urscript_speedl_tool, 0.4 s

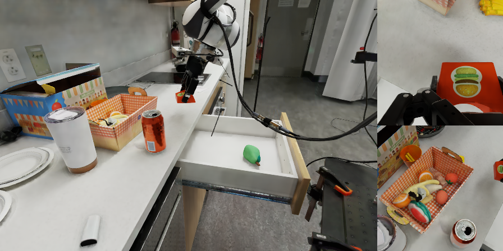R -33 271 748, -41 91 -6, -18 -1 98, 73. Camera 547, -2 47 88, 100 3 0

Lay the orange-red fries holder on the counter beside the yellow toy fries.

speedl(in_tool([0.058, 0.094, 0.039, -0.09, -0.01, 0.22]), a=5)
rq_move(163)
